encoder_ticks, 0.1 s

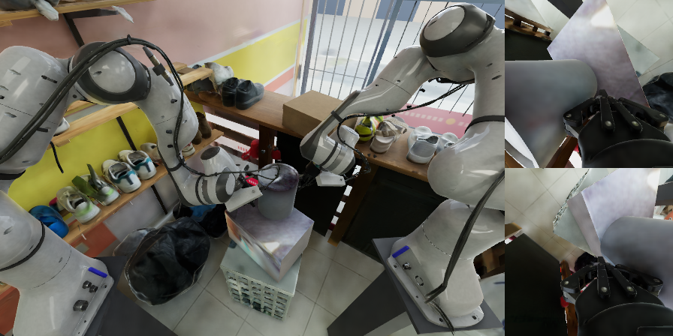R joints -18 54 41 -141 31 196 -40, 397 -227 -114, 6 42 -91, -27 88 39, 0. L joints -33 53 -25 -123 -31 195 -28, 328 -17 -117, 9 -38 -92, -21 90 -39, 0. Camera -235 0 624, 73 -3 -69, -6 -100 -2
1838,2659,2517,449,2406,4273,1593,0,1670,2652,1764,654,1695,4272,1731,0

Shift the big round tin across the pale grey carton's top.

1857,2656,2541,449,2418,4262,1608,0,1674,2643,1746,665,1699,4279,1728,0
